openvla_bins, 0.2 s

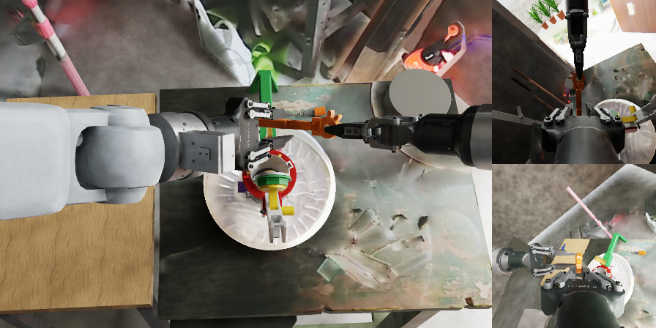R 118 -47 792, -78 -8 62, 62 -11 77, 12. L 59 -52 822, 65 -14 74, 1 98 19, 27. Camera 959, 0 -44 -90

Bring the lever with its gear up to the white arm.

128 128 128 128 128 128 0 130 128 131 128 128 128 69
